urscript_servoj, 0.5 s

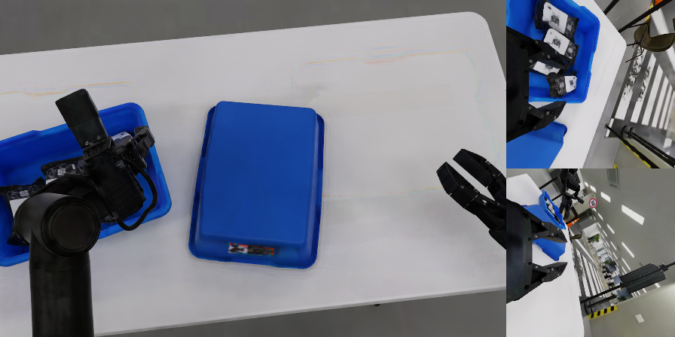R joints 21 -52 3 -85 -72 -13 45, 443 -368 189, 81 58 -3, 51 -74 -43, 51. L joints -19 1 -3 -100 56 61 63, 562 186 119, 59 16 -79, 38 -92 10, 81. Camera 146 -15 1016, 36 -4 -93, -10 -100 0
servoj([0.3588, -0.9076, 0.0452, -1.4875, -1.2630, -0.2194, 0.7860]) # right
rq_move(129) # right
servoj([-0.3359, 0.0138, -0.0585, -1.7392, 0.9841, 1.0665, 1.0937]) # left
rq_move(55) # left

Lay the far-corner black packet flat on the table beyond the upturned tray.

rq_move(127) # right
servoj([-0.4130, 0.0215, -0.0237, -1.6120, 1.0281, 1.1080, 1.0802]) # left
rq_move(57) # left
